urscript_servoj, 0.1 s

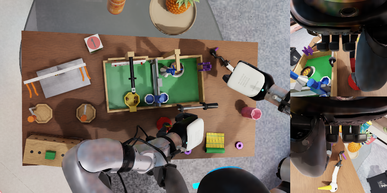R joints -100 -78 46 47 -99 -62 -38, 343 -250 245, 29 -14 -95, -41 -91 0, 13, tips -30 -83 201, -27 -112 212, -11 -72 124, 12 -75 124, 33 -86 130. L joints -112 49 -103 -28 41 22 -16, 176 -50 239, 6 1 -100, 7 -100 -1, 44, tips 3 73 201, 4 134 209, 10 76 122, 32 81 120, 54 87 122. Camera 314 189 1016, -4 -18 -98, 3 -98 18
servoj([-1.7370, -1.3663, 0.7964, 0.8229, -1.7267, -1.0870, -0.6710]) # right
rq_move(223) # right
set_thumb([-0.030, -0.083, 0.201]) # right
set_index([-0.027, -0.112, 0.212]) # right
set_middle([-0.011, -0.072, 0.124]) # right
set_ring([0.012, -0.075, 0.124]) # right
set_little([0.033, -0.086, 0.130]) # right
servoj([-1.9477, 0.8483, -1.7894, -0.4866, 0.7087, 0.3911, -0.2715]) # left
rq_move(147) # left
set_thumb([0.003, 0.073, 0.201]) # left
set_index([0.004, 0.134, 0.209]) # left
set_middle([0.010, 0.076, 0.122]) # left
set_ring([0.032, 0.081, 0.120]) # left
set_little([0.054, 0.087, 0.122]) # left

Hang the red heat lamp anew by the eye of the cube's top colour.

rq_move(255) # right
set_thumb([-0.030, -0.082, 0.201]) # right
set_index([-0.027, -0.111, 0.211]) # right
servoj([-1.9283, 0.8333, -1.8077, -0.4353, 0.7237, 0.3729, -0.2326]) # left
rq_move(130) # left
set_thumb([0.003, 0.074, 0.201]) # left
